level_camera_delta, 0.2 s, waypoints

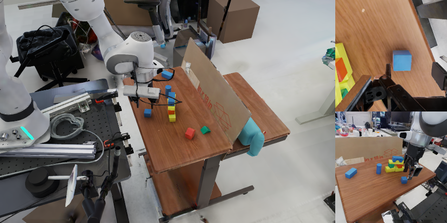R -105 771 751, -3 100 0, -99 -3 10, 61. Camera 837, 0 73 68, 100 1 0

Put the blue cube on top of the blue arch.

R509512502500503497499
